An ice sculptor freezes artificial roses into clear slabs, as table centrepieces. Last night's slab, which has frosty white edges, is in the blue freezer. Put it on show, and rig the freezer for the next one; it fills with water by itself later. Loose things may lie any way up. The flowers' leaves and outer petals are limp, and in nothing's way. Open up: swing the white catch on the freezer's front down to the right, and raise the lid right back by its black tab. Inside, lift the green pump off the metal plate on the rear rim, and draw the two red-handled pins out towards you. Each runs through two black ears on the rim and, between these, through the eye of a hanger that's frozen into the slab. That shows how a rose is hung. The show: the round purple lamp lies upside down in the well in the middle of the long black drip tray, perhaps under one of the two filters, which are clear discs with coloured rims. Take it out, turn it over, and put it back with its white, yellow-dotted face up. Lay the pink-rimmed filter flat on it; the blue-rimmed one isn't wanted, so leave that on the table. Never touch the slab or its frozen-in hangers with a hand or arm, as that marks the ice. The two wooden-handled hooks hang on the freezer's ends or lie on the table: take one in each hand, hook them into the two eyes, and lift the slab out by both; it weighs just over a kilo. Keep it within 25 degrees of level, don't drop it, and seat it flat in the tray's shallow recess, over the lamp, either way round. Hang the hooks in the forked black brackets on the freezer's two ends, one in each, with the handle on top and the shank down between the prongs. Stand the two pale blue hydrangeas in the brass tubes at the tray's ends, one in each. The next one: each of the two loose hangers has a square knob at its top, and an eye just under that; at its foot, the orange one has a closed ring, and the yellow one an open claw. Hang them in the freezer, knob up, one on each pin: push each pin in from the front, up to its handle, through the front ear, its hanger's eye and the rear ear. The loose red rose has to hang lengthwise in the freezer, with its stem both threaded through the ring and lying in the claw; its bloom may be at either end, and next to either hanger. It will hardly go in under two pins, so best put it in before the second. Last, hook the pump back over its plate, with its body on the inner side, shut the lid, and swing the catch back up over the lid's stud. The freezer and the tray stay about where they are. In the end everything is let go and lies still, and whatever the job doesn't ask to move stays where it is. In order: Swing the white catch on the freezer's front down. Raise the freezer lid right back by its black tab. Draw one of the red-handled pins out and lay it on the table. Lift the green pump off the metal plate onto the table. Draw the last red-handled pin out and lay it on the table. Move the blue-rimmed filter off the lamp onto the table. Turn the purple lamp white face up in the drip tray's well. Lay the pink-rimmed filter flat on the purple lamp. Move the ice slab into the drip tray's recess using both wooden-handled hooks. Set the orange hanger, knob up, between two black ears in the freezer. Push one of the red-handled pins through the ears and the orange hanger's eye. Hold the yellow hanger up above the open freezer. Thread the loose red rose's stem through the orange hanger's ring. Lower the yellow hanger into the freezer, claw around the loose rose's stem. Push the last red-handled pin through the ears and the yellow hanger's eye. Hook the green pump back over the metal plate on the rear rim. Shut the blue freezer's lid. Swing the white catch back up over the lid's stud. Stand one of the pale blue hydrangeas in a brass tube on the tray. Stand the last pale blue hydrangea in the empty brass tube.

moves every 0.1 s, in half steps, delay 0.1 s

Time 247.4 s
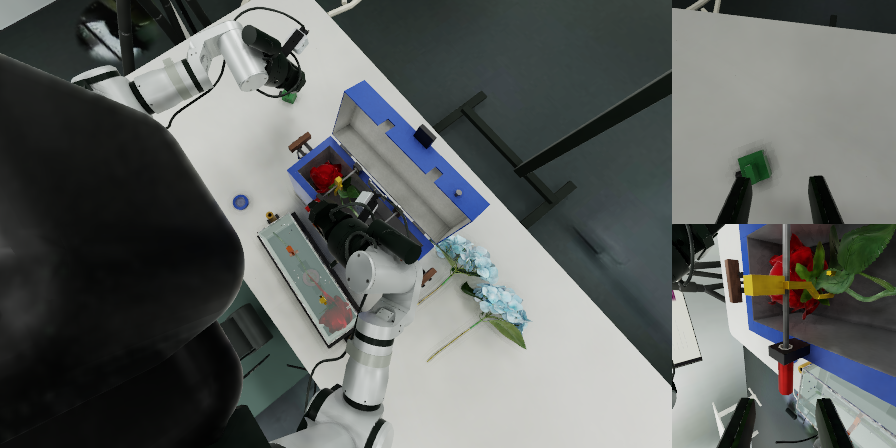C577 R491667294449565557542576451043e507637198 L472691399533582546579503439040e399629335

L454568516498460496500e522526469
L465552507500472497500e518518478
L482532502500484497500e509510487
L493514500498494499500e503504495
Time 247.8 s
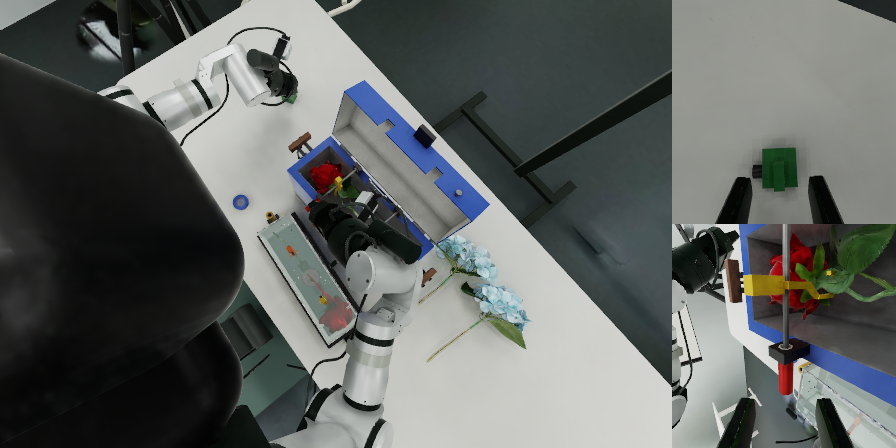C577 R491667294449565557542576451043e507637198 L463703403522582553593500462040e403634329

hold
hold
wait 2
R502498494503500500500e497500490
R509488477510500497500e490502469
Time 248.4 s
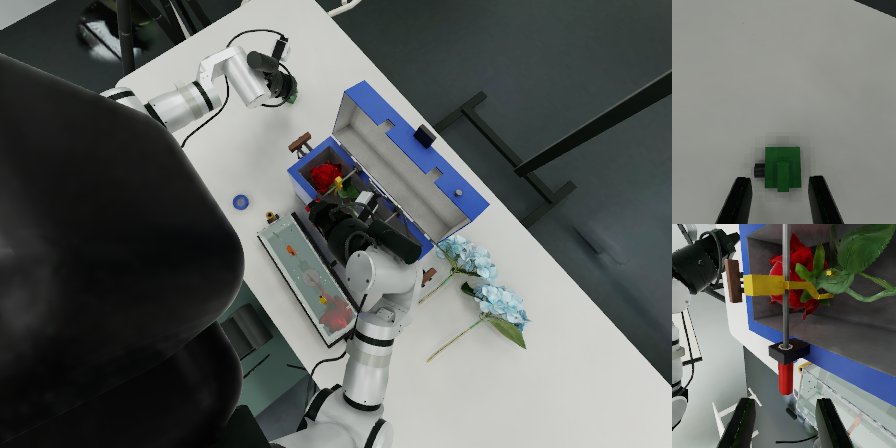C577 R491667294449564558543577452043e506637195 L463704403522582553593499463040e404634329

R517478451518500496500e480502439
R524470429524498490500e468498414
R524464407526498484500e457490394
R519458393528496478500e450478384
